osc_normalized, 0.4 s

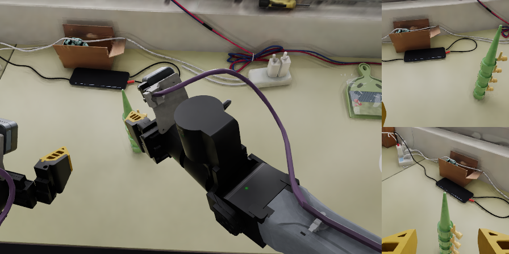R 311 101 254, 71 64 -28, 67 -74 0, 42. L 237 277 237, 93 -18 -32, -18 -98 1, 93. Camera 1 7 699, 53 4 -84, 8 -100 0

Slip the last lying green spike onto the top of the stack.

done
